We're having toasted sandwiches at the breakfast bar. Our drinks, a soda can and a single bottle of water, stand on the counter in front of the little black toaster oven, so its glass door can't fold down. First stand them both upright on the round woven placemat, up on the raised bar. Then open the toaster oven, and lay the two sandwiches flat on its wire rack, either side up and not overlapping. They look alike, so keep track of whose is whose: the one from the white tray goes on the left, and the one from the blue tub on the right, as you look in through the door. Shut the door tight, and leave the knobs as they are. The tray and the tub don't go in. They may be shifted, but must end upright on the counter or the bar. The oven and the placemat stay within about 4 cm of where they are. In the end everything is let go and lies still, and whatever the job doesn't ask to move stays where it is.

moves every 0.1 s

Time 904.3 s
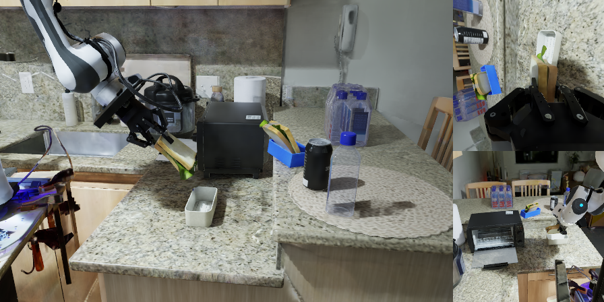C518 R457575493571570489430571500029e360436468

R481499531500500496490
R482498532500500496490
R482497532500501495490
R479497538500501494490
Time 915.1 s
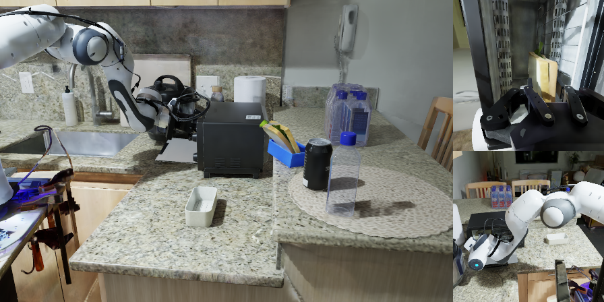C518 R488596610597522491478597499043e386506530

R456486493500501503500
R452480489501501506500
R450474485501501509500
R461476483500501507500
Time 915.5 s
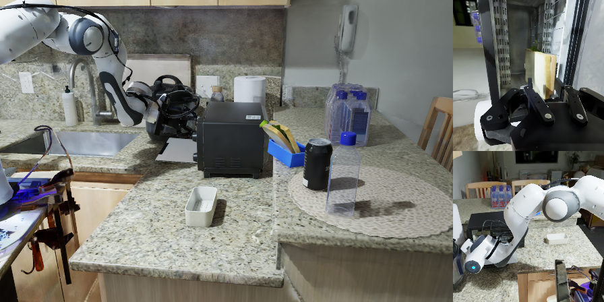C518 R476594612595529491471596500043e383498530

R469469476499501507500
R476466469498500507500
R487456459497499508500
R496447452497498509500
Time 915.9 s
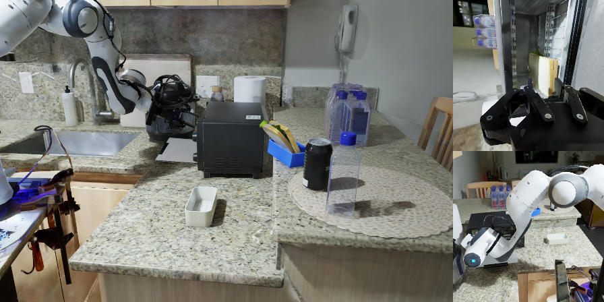C518 R471585607593535490465594499043e382484525

R503439446496498510500
R505435441496497510500
R506437438495497510500
R506441435495497510500
